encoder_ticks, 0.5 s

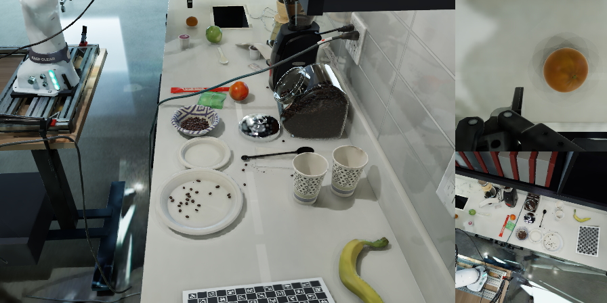R joints 29 33 17 -100 -11 131 49, 472 469 105, -1 1 -100, -2 100 2, 88. Camera 505 -1374 808, 6 76 -64, 100 -7 0
2378,2421,2247,909,1925,3543,2608,88

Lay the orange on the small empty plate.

2399,2462,2233,947,1906,3547,2627,88
